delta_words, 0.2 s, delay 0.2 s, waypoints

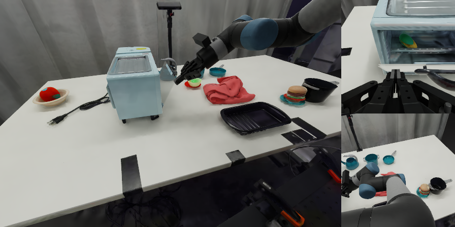R 26 224 516, -80 58 -17, -20 0 98, 1. Camera 379, -2 60 80, 100 3 0

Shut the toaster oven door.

R left 25 up 12 near 4 tipaway 0 close 1
